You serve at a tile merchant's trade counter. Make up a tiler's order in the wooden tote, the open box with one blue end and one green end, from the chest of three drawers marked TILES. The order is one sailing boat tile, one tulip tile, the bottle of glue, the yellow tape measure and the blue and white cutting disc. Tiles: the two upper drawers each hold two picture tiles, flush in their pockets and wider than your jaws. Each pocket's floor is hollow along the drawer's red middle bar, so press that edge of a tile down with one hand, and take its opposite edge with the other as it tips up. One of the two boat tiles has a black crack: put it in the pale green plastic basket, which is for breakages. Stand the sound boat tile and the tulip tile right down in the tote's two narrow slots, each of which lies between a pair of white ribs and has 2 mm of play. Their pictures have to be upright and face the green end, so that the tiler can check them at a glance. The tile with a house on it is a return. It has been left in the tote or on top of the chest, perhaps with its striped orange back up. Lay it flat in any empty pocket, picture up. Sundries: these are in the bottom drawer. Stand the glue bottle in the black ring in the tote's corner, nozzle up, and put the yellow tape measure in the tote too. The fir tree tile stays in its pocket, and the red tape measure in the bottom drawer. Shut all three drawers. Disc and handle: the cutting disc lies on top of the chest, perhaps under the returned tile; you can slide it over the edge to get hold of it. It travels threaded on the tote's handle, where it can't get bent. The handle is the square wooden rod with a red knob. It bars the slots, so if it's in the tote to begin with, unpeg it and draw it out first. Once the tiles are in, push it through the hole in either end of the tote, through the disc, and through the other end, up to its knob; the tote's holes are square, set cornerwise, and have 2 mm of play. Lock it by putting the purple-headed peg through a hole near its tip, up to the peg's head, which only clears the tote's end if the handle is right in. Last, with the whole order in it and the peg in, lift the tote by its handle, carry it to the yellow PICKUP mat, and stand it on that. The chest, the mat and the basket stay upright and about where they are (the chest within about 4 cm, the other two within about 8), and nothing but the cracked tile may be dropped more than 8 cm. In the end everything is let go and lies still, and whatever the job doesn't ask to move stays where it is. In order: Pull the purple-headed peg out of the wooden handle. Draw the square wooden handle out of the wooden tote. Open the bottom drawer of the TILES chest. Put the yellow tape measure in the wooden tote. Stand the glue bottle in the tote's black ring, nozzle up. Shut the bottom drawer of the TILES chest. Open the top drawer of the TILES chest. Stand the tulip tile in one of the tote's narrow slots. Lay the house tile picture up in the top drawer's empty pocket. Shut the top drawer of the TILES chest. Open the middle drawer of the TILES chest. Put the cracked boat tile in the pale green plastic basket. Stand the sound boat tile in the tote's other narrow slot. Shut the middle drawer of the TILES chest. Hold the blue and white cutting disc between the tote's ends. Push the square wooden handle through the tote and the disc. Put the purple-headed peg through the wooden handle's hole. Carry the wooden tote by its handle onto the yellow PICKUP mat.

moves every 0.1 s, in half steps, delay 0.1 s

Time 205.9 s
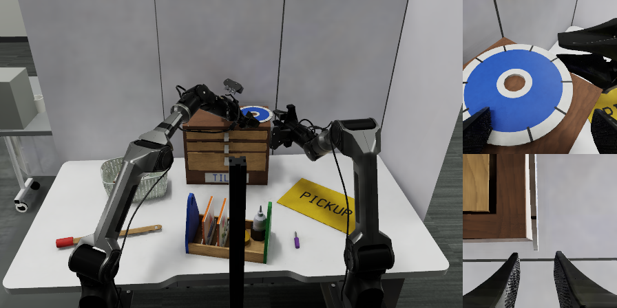C533 R534662556454499589501400500029 L512660545569556545556498417086

L449462513513494494500
L456462515513494494500
L461458515513494496500
L465456516513494496500
L467456515513492496500
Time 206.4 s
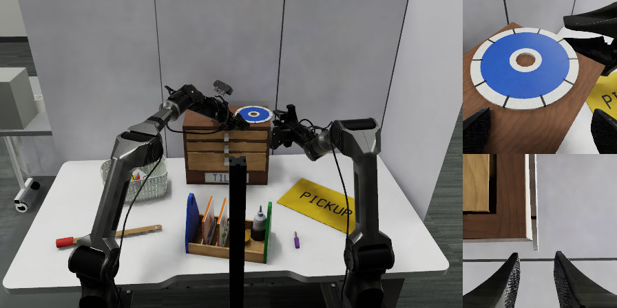C533 R534662556454499589501400500029 L505661544569557544555497417086

L469456515515494495500
L470456517515494495500
L468456519515494495500
L473456520513492496500
L479456520513492496500
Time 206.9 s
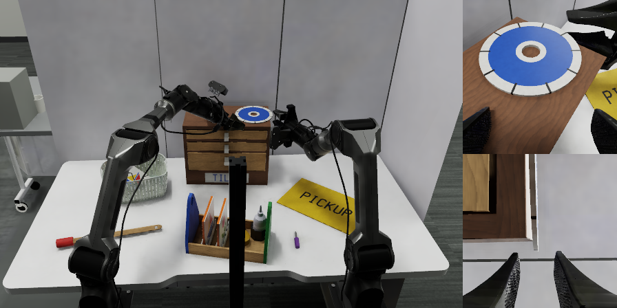C533 R534662556454499589501400500029 L501661543570557544555497417086

L486454520513494496500
L486454520515494495500
L487454519515494495500
L487454519515494495500
L489460517513494496500
L493470511509496497500
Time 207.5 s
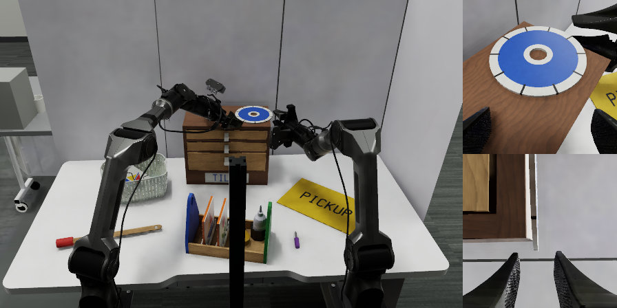C533 R534662556454499589501400500029 L500659544569555547557499418086

L498480507506498498500
L501490502
L500496500
hold
hold
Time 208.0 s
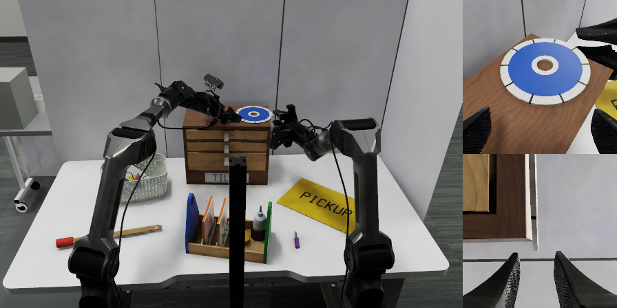C533 R534662556454499589501400500029 L499656545569552550558501418086

hold
R501500508 L517502507503500495500
R501500515 L530500515504498492500
R501498515 L529502516504498492500
R503502514 L529520511501500496506
R504510511 L525532506497500497506
R503514509 L522536507
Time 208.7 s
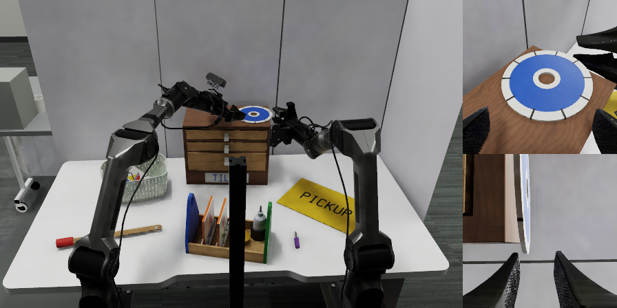C533 R534660557453497588501400497029 L502655548570548552559501419090

R503514508 L518532504
R504514507 L516530503
R504512507 L514528504
R504510507 L514530504
R501506504 L514532504
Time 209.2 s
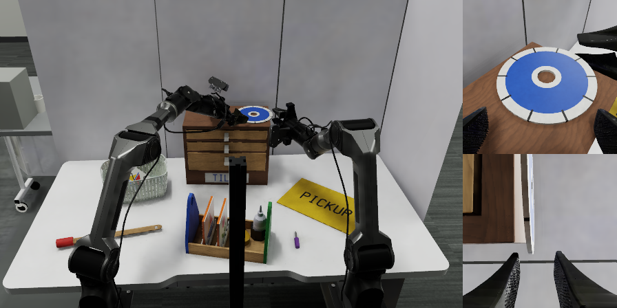C533 R534661557453498588501400499029 L504658549571548552559500420091

L513530502
L513524500
L510522499
L509520497
L509520497
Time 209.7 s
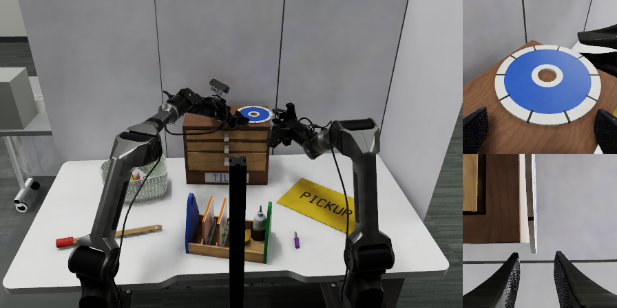C533 R534662557453499588501400499029 L504659550571547553559501420092

L509522497
L509522497
L508520497
L504514499
L502506499
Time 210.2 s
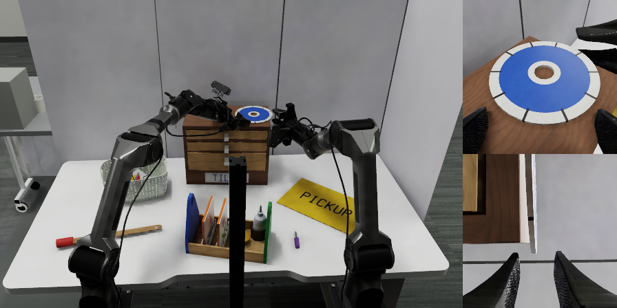C533 R534662557453499588501400499029 L505661549571548552559500419092

hold
hold
L507502502
L513502506
L522502507
L525502506
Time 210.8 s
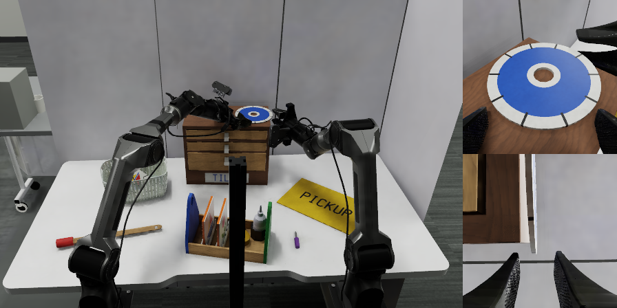C533 R534662557453499588501400499029 L507662550571547552559500419092

L528502501
L525502498
L522504497
L517504494
L519504494
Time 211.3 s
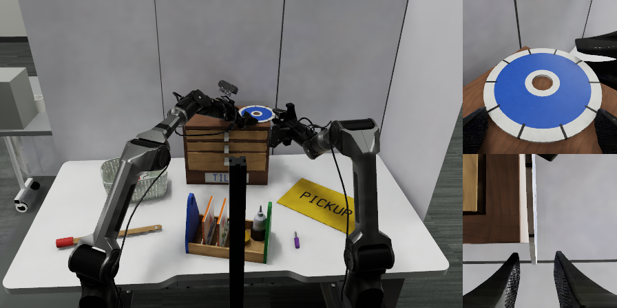C533 R534662557453499588501400499029 L511661552571547553560501420092

L521506493
L522504490
L518506490
L512506492
L508508491
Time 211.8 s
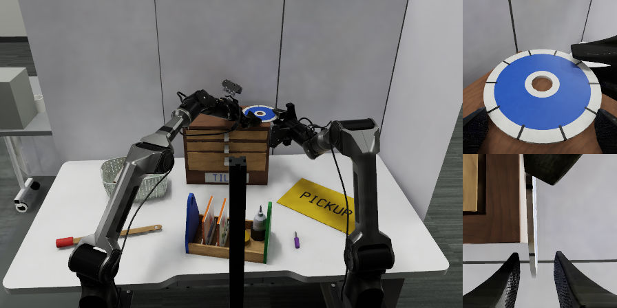C533 R534662557453499588501400499029 L514661552571547553560501420092

L506508492
L506508492
L506508492
L506508492
L504506492
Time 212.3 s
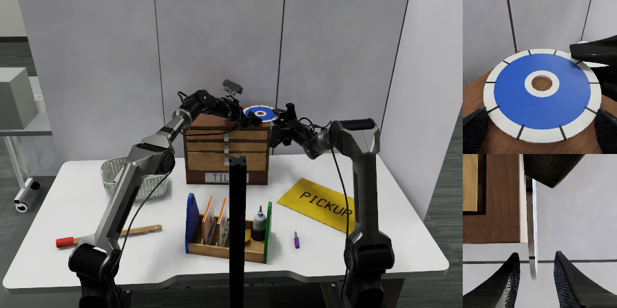C533 R534662557453499588501400499029 L515661552570547553560501420092

L504506494
L504506494
L503504495
L503504497
L503504497
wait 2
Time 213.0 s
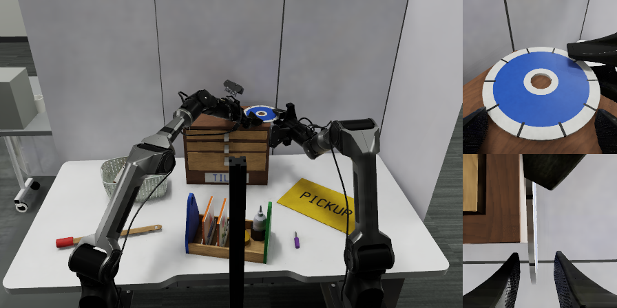C533 R534662557453499588501400499029 L515661552571548552559501419092

hold
hold
hold
hold
R505500503 L483478493502498499500
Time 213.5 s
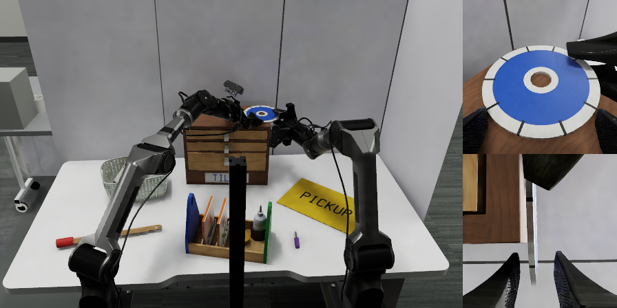C533 R534662557453499588501400499029 L515662551570548552559500420092

R510500505502502499500 L465458484
R508500506 L440450491497490497500
R506498504 L417440505497482492500
R503496503 L421438516501480491500
R503496501 L410438522501474489500
